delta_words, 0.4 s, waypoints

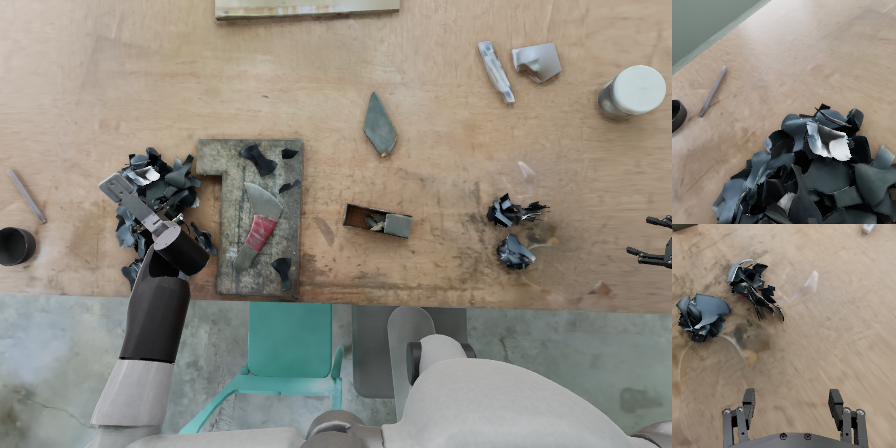R 594 721 1, -59 71 38, 57 3 82, 69. L -508 739 51, -70 64 31, 63 34 70, 35. Camera 855, -8 100 4, 100 8 0

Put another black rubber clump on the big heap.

R right 0 L right 1 down 28 near 1 ccw 1 close 7
